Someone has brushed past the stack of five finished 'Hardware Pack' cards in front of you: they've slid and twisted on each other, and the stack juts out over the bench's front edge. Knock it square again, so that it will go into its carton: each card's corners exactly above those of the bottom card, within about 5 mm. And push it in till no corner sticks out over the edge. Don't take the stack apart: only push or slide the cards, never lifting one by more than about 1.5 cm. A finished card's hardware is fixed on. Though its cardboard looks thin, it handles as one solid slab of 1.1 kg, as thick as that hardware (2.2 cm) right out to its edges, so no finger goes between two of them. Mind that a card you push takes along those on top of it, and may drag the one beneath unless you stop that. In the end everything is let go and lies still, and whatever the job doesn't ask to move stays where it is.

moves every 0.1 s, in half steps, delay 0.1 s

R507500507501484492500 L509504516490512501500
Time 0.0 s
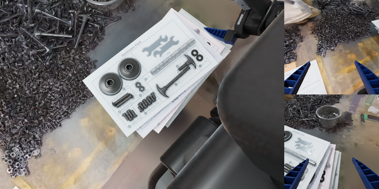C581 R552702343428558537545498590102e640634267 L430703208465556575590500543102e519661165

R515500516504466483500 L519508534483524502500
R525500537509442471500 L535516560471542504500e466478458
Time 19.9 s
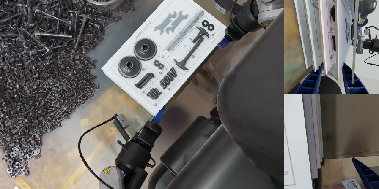C581 R576746344488599512567499574102e628629324 L518739278548534581523406525040e497667179

R479494513502500506500 L479496516
R481494514504500504500 L481496514
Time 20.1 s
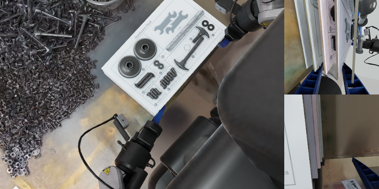C581 R575746344488599512567499574102e628629324 L518739278548534581523406525040e497667179

R481492514504500504500 L481496514
R479492513502500506500 L481494514
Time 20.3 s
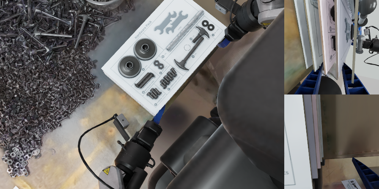C581 R575746344488599512567499574102e628629324 L518739278548533581523406525040e497667179

R479494513502502506500 L481494514
R481494514502500506500 L481496514
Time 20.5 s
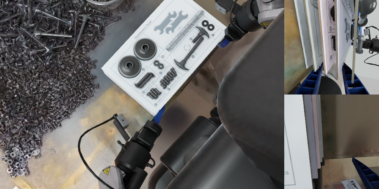C581 R575746344488599512567499574102e628629324 L518739278548533581523406525040e497667179

R482494513504500504500 L481496514
R482492513504500504500 L481496514
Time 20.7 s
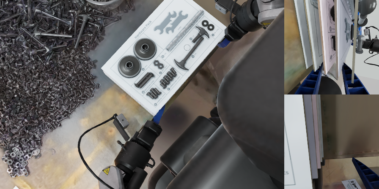C581 R575746344488599512567499574102e628628324 L518739278548533581523406525040e497667179

R482492513504502504500 L481496514
R482494513502502506500 L481496514
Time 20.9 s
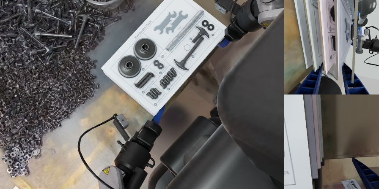C581 R575746344488599512567499574102e628629324 L518739278548533581523406525039e497667179

R482494513 L481496514
R481494514 L481496514
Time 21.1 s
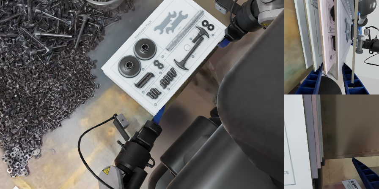C581 R575746344488599512567499574102e628629324 L518739278548533581523406525039e497667179

R481492514 L481496514
R481492514 L481496514
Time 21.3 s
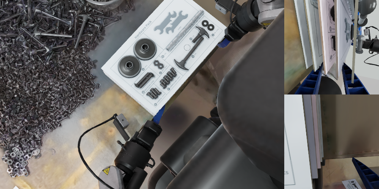C581 R575746344488599512567500574102e628628324 L518739278548533581523406525039e497667179

R478492517 L481496514
R475492520503498503500 L479494516500496500500
R472490522 L478494517
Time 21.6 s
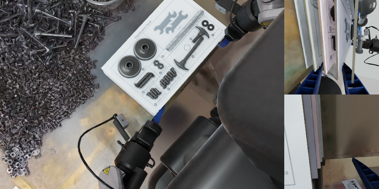C581 R575746344488599511567500574102e627629324 L518739278548533581523406525040e497667179

R470490524 L479496516500496500500
R473490521501500504500 L485496513
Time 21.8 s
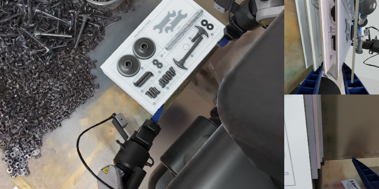C581 R575746345489599511567499575102e627629325 L517739279547534581522406526039e496667179

R473492521 L485498513
R491490511 L504494478
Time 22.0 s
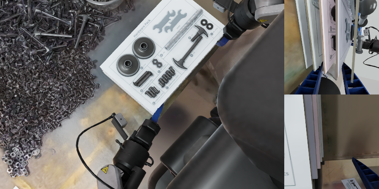C581 R574746345489599510566500575102e626629325 L517739279547534581521406526039e496667179

R507488499504500504500 L525490443
R534468494 L518484412
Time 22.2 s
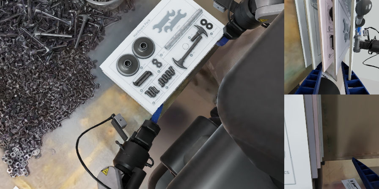C581 R574745345488599511566500575102e627628325 L517738277546533582522406525040e497666176

R559452488 L503478404
R562436498 L470466415499500499540
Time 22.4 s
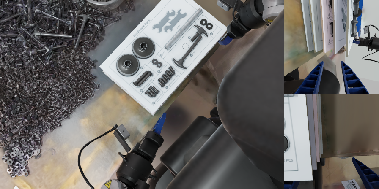C581 R577741345486598512566500575102e630623325 L518736268546533583522406526040e499663169

R549424510 L458460425499500499540
R533416525 L473476457497500500540
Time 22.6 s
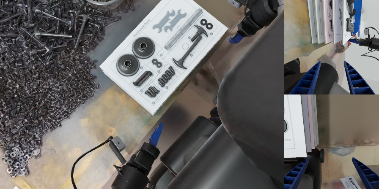C581 R583735345487598512567500575102e632613326 L514732260545533583521406526063e498660162

R527414524e487386525 L497494481497500500529
R516430521e480406520 L509500495500502500517
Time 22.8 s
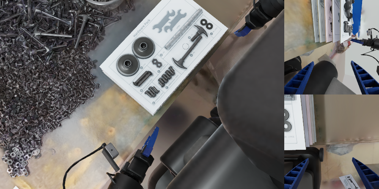C581 R586726348486598512567500574102e632602329 L511730257545534583521406527091e496657159

R513448515 L507504493500502500506
R510476505 L507504496
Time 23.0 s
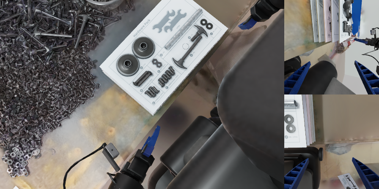C581 R587719350486598512567500575102e630593331 L511729257545534583522406526101e496657159

R507494499 L507504496
R503502497 L506502498
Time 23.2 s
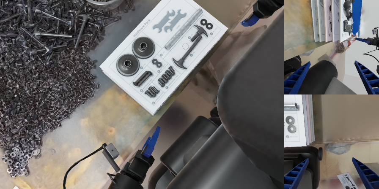C581 R587717351487598512566500575102e628589332 L511730257545534583522406526102e496657159

R501500499 L506502498
hold
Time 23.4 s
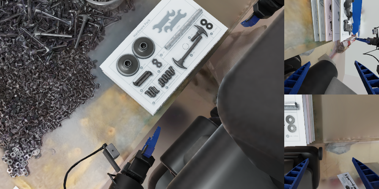C581 R587717350487598512566500575102e628589332 L511730256545534583522406526102e497657159

hold
hold
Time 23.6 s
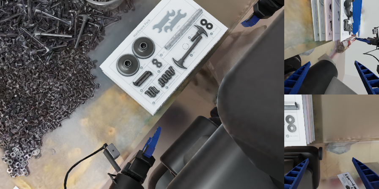C581 R587717350487598512566500575102e628589332 L512730256545534583522406526102e497657159

hold
hold
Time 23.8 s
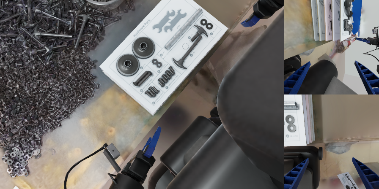C581 R587717350487598512566500575102e628589332 L512730256545534583522406526102e497657159

hold
hold
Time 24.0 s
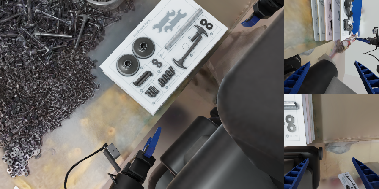C581 R588717350487598512567500575102e628589332 L512730256545534583522406526102e497657159

hold
hold
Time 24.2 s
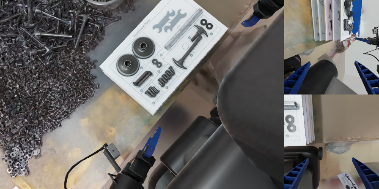C581 R588717350487598512567500575102e628589332 L512730256545534583522406526102e497657159

hold
hold
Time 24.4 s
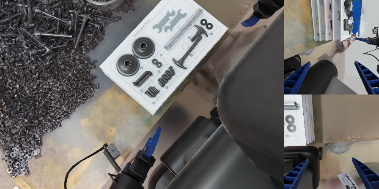C581 R588717350487598512566500575102e628589332 L512730256545534583522406526102e497657159

hold
hold
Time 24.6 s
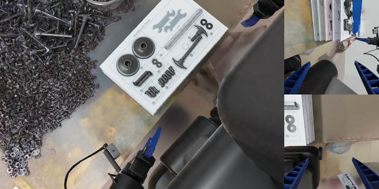C581 R588717350487598512566500575102e628589332 L512730256545534583522406526102e497657159

hold
hold
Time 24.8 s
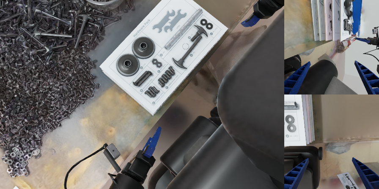C581 R588717350487598512566500575102e628589332 L512730256545534583522406526102e497657159

done
